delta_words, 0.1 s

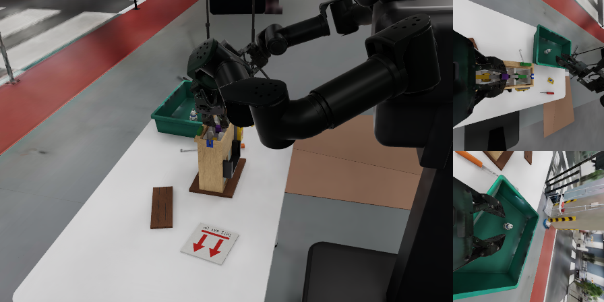R -74 729 1541, -75 64 -14, -18 0 98, 50. L -25 644 1157, 12 84 52, 97 0 -23, 18. Camera 837, 0 54 84, 100 0 0

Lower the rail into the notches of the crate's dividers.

R tipaway 0 open 1 L left 1 down 6 near 2 tipaway 0 close 13
